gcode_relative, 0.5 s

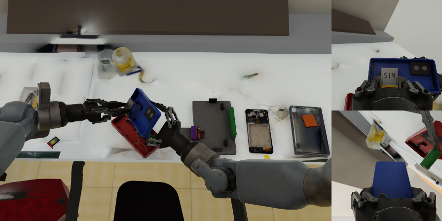R 637 85 139, 68 73 -2, -59 52 -62, 84. L 663 137 130, 30 -91 -27, -81 -40 44, 38. Camera 113 15 965, 54 0 -84, 1 -100 0

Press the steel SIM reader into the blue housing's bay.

T1 G91 G1 X0.0 Y0.0 Z0.0 A0.0 B0.0 C0.0 S42.4
T2 G91 G1 X-1.0 Y-9.5 Z-12.4 A-0.6 B-0.5 C-0.7 S0.0
